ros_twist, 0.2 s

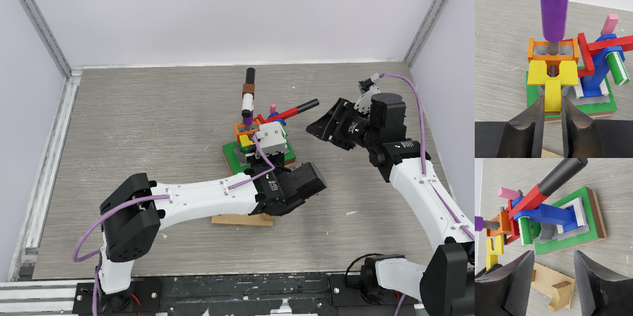R 336 -186 206, 73 48 -48, 7 -75 -65, 42. L 288 -35 197, 96 22 -20, 22 -97 0, 16. Camera -182 16 959, 51 -1 -86, -3 -100 -1

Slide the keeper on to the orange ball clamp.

right_twist: {linear: {x: 0.001, y: 0.001, z: 0.002}, angular: {x: 0.00, y: 0.00, z: 0.00}}
right_gripper: {position: 0.041}
left_twist: {linear: {x: 0.027, y: -0.002, z: 0.004}, angular: {x: -0.05, y: 0.00, z: 0.01}}
left_gripper: {position: 0.000}
